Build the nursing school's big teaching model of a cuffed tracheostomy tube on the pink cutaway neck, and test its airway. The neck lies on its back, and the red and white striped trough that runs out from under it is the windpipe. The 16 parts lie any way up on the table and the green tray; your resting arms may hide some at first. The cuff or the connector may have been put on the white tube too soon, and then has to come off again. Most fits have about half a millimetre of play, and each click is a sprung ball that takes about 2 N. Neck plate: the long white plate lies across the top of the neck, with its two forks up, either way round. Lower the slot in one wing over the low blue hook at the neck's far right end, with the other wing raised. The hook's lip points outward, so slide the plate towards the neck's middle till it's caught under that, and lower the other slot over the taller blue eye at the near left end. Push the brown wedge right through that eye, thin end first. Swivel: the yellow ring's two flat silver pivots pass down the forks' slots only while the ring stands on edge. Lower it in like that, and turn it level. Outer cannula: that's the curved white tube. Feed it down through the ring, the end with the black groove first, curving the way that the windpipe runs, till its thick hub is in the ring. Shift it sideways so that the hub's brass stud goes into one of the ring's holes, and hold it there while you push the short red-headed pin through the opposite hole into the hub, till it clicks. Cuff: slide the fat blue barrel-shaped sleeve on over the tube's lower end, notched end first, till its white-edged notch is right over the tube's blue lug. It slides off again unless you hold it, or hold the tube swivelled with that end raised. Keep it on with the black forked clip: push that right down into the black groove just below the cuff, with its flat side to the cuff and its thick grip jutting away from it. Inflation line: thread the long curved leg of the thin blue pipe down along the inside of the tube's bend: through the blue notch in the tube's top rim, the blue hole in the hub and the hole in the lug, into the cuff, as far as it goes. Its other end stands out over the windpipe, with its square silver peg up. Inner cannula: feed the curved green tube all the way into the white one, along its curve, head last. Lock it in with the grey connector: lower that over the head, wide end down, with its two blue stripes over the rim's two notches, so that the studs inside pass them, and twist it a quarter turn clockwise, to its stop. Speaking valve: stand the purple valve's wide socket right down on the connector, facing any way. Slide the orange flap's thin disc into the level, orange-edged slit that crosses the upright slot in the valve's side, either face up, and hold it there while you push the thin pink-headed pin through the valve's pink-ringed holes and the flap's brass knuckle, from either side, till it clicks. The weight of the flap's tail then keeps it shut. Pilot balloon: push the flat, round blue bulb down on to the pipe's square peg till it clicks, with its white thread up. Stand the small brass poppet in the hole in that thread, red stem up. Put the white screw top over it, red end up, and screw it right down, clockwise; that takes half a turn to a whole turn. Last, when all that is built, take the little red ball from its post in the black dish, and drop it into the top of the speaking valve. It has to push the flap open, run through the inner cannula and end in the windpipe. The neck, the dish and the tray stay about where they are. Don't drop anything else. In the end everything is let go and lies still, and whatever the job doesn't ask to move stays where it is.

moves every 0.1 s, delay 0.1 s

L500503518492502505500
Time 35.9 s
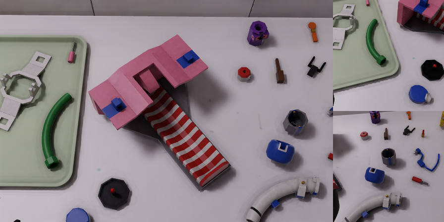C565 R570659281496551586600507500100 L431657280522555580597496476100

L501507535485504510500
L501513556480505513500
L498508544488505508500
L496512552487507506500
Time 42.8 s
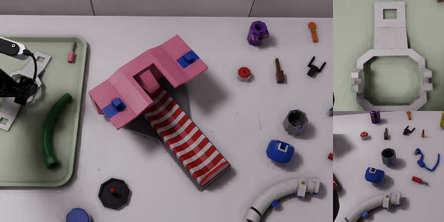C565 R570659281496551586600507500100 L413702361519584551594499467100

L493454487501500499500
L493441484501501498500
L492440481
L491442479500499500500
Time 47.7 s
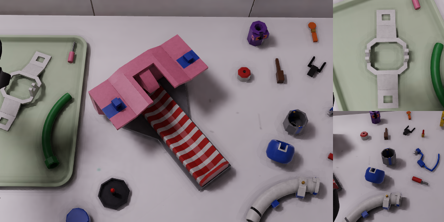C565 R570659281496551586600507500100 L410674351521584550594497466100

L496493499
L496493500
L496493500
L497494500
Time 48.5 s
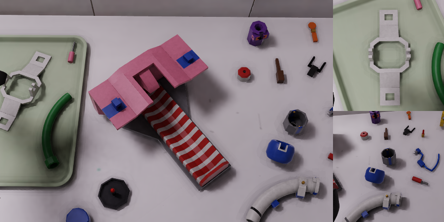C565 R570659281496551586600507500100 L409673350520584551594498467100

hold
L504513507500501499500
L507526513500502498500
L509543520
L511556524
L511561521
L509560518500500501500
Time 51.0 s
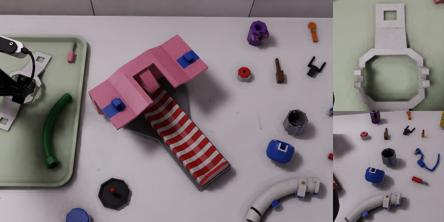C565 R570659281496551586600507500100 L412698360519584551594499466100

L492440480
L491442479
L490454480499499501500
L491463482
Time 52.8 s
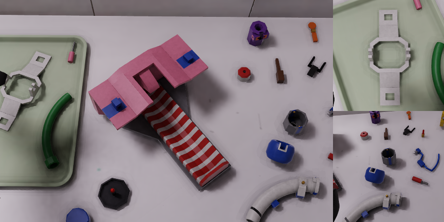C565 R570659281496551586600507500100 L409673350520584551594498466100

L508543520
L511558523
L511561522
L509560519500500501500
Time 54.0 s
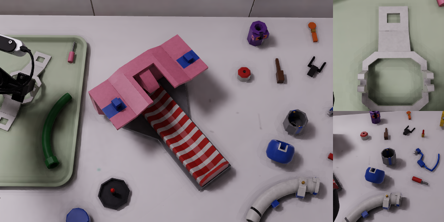C565 R570659281496551586600507500100 L412700362519584552594499467100

L502507498
L501505498
L501502499
hold
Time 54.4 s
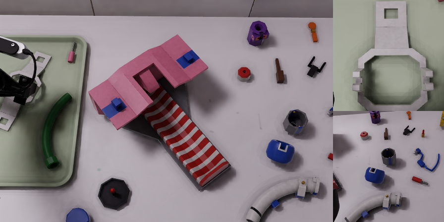C565 R570659281496551586600507500100 L413702361519584551594499467100

hold
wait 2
L497486496
L494472492
L493453487501500499500
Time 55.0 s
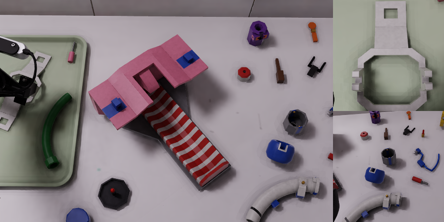C565 R570659281496551586600507500100 L413701361518584551594499467100

L493441484
L492440481
L491443479
L490454480
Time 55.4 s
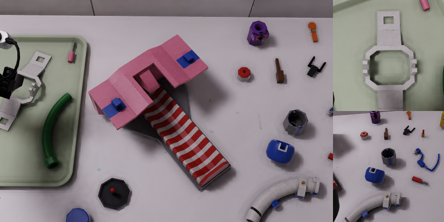C565 R570659281496551586600507500100 L411684356520583552594499466100

L491463482499499501500
L493477488
L495487494
L496492498
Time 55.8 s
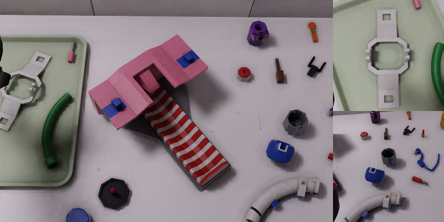C565 R570659281496551586600507500100 L410674351520584550594498466100

L496493499
L496493499
L496493500
L497494500
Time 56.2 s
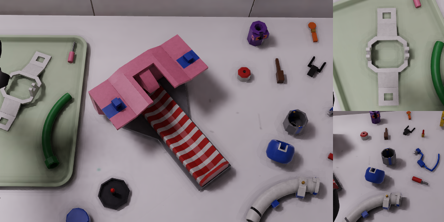C565 R570659281496551586600507500100 L409674350520584550594498466100

L498496500
hold
hold
hold
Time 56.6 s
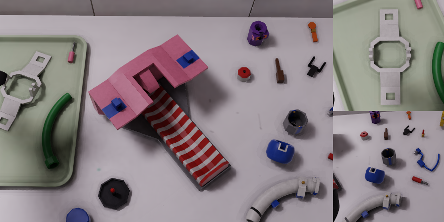C565 R570659281496551586600507500100 L409673350519584551594499467100

hold
L504513507500501499500
L507526513500502498500
L509543520501502498500
L512557524
L511561522
L509559519499500500500
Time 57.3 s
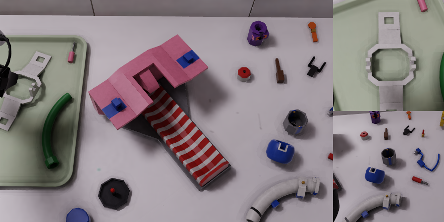C565 R570659281496551586600507500100 L410685356521583551594497466100

L506549513499499502500
L505541509
L504527504
L503516500
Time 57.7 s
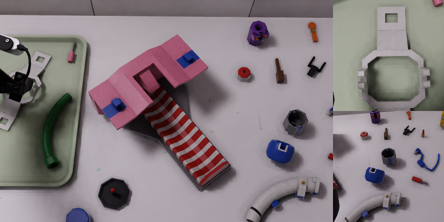C565 R570659281496551586600507500100 L412699361520584551594498466100

L503510498
L503508497
L503508497
L504508497
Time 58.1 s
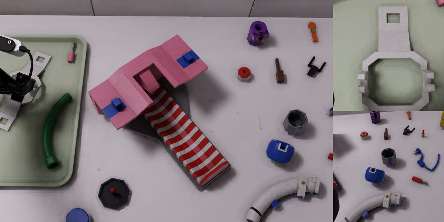C565 R570659281496551586600507500100 L412700362519583552594499467100

L503507497
L502505498
L501502499
hold
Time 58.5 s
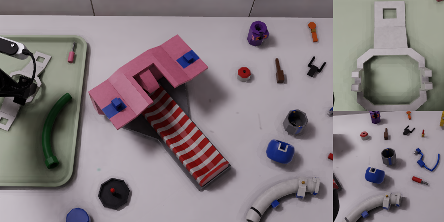C565 R570659281496551586600507500100 L413702361520584550594498466100

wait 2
L497486496
L495472492
L493454487501500499500
L492441484
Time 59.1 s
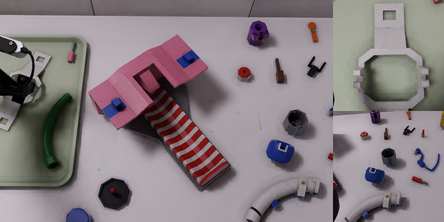C565 R570659281496551586600507500100 L412698360519584551594499466100

L491440481
L490442479
L490454480499499501500
L491464482
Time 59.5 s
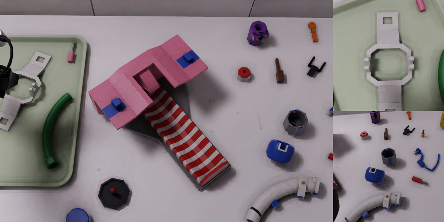C565 R570659281496551586600507500100 L410680354521583551594498465100

L493477488
L494486494
L495492498
L496493499
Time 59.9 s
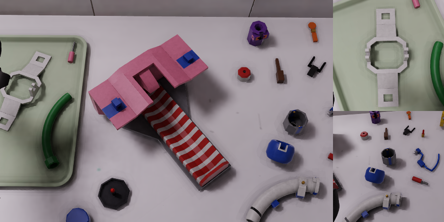C565 R570659281496551586600507500100 L409674350521584550594497465100

L496493500
L496493500
L497494500
L498496500
L499498500
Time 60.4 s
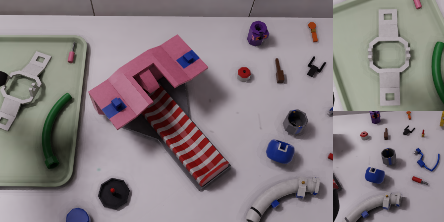C565 R570659281496551586600507500100 L409673350520584550594498466100

hold
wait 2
L504513507
L508526513500502498500
L509544520
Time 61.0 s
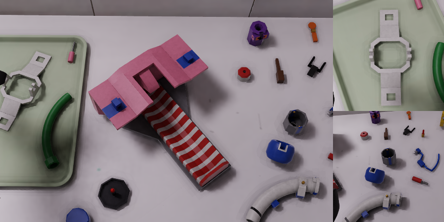C565 R570659281496551586600507500100 L408673351520584551594498466100

L512557523
L511561521500500499500
L509559518500499501500
L506549513
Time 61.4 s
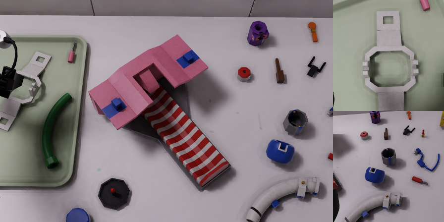C565 R570659281496551586600507500100 L411690358522584551594497466100

L505541509500498502500
L504527504
L503516500
L503509498
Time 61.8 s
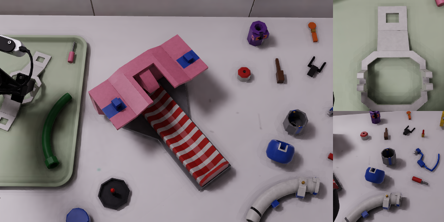C565 R570659281496551586600507500100 L412700361519583552594499467100

L503508498
L503508497
L503508497
L503507497
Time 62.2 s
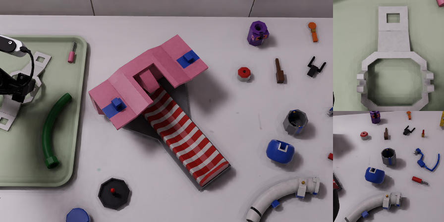C565 R570659281496551586600507500100 L412701361519583552595499467100

L502505498
L501502499
hold
hold
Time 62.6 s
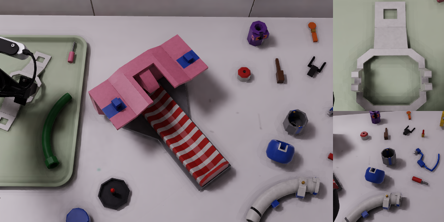C565 R570659281496551586600507500100 L413702361519584551595498467100

hold
L497486496
L495473492
L493454487501500499500
L493441484
L492440481
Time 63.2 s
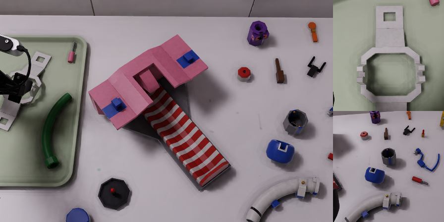C565 R570659281496551586600507500100 L412694358519584551594499467100

L490443479
L490454480499499501500
L490463481
L493477488
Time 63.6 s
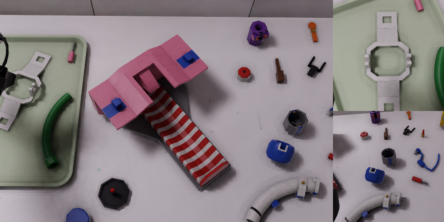C565 R570659281496551586600507500100 L410677352520583551594498466100

L494486494
L496491498
L496492499
L496493499
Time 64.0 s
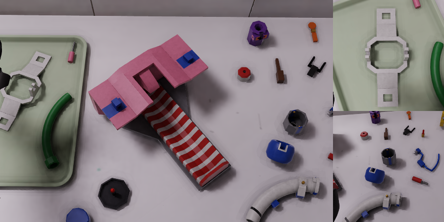C565 R570659281496551586600507500100 L410675350520584550594497466100

L496492500
L497494500
L498496500
hold
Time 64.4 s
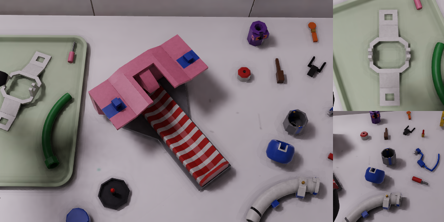C565 R570659281496551586600507500100 L409673350520584551594498467100

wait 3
L504513507500501499500
L507525513500502498500
L509543520
L512557524
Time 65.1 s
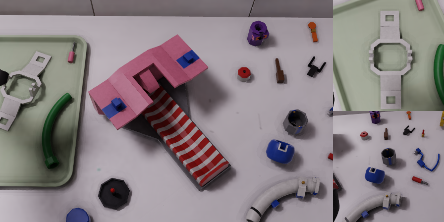C565 R570659281496551586600507500100 L409676352520583551594498467100

L512561522
L510559518500500501500
L507549513500499502500
L505541509499499503500
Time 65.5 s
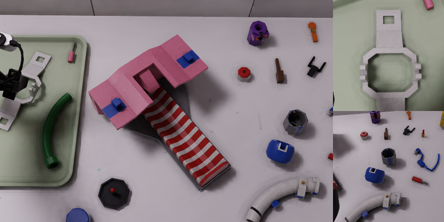C565 R570659281496551586600507500100 L412694359521583551594497466100

L503527504
L503516501
L503509499
L503508498
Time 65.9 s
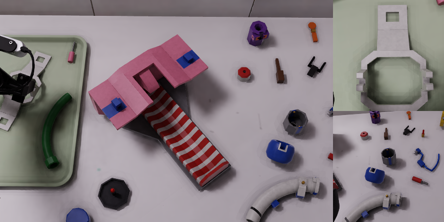C565 R570659281496551586600507500100 L412700361519584551594499467100

L503508498
L503508498
L503506497
L502504498
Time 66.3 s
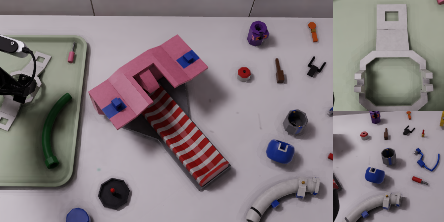C565 R570659281496551586600507500100 L413701361519584551594499467100

L501502499
hold
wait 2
L501505503
L501510505501500499500
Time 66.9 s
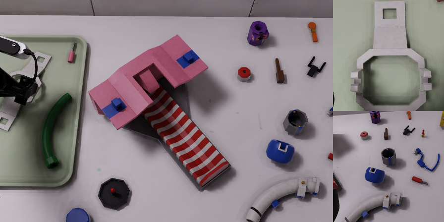C565 R570659281496551586600507500100 L413702361519584550594499467100

L501511506
L500506506
L500504505
L501504506
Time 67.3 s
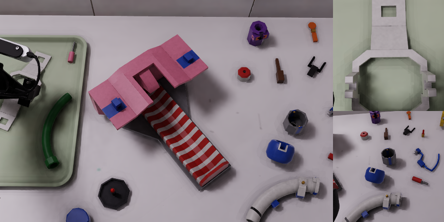C565 R570659281496551586600507500100 L413706362519584550594498467100

L501505507
L501503507
L500502507
L500501508
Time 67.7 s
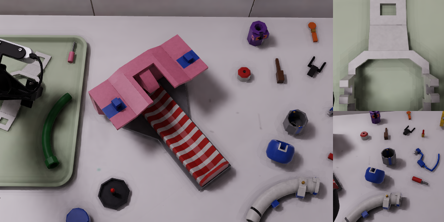C565 R570659281496551586600507500100 L414709362519584550594498467100

L500500507
L500498505
L500497505
L499497504
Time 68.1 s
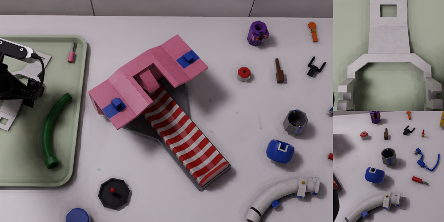C565 R570659281496551586600507500100 L414709363519584550594498467100

L499497504
L499497504
L500497503
L500498502
hold
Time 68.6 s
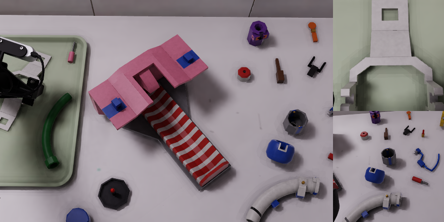C565 R570659281496551586600507500100 L414709364519584551594498467100

hold
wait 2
L500500500500501500468
L500500500500501500468
L500500500500500500481
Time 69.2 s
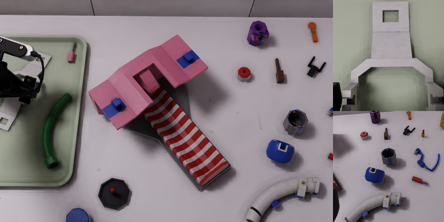C565 R570659281496551586600507500100 L414709364519584551594499467082

L499501499500500500490
L499501499500500500490
L500500499500500500490
L499501499
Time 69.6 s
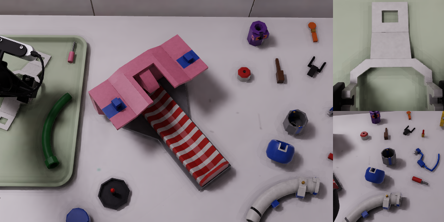C565 R570659281496551586600507500100 L414709364519584551594499466078

L499501499
hold
hold
R484496510499488498500 L504485500499500499490
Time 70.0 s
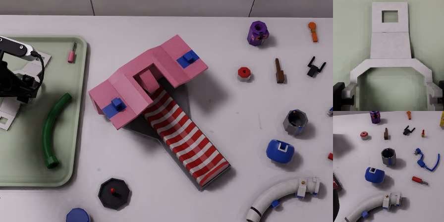C565 R570659281496551586600507500100 L414709364519584551594499466078

R468492520499477497500 L509469501499501499490
R448488533500464497500 L529457506499504496490
R435485541502457499500 L549451512499508493490
R429484548505458502500 L564450512498511494490
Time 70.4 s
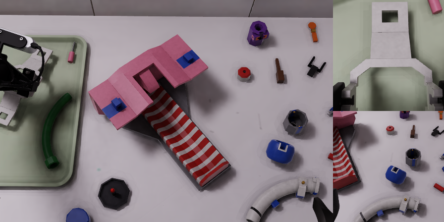C565 R560658288475555579596506527100 L418701365522584550594496465078

R429485552507462505500 L569450509498513496490
R436488555509471505500 L570451504498514499490
R443491556510479505500 L569452501498514501490
R455494548509487504500 L569454495498511502490
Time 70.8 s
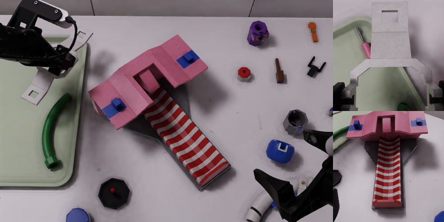C565 R539656305441551562576508565100 L441687369534584543587490451078

R467497540508493502500 L569457492497508503490
R481497525505497500500 L569459487499507504490
R491496513504499500500 L569460485501506505490
R497497506 L569469479503511509490
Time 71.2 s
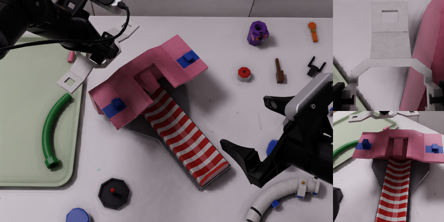C565 R529657316435547559569506572100 L465674366536586536581491442078

R499496503 L569476475505515513490
R499497502 L558493473505519517490
R499498502 L548507473504520520490
R500498502 L526518485503513515490
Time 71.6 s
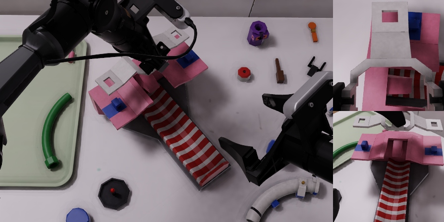C565 R528657317434546560569506572100 L487668358530589534568504427078

R500498501 L510523495503505508490
L501515502502500503490
L499506505
L499499505
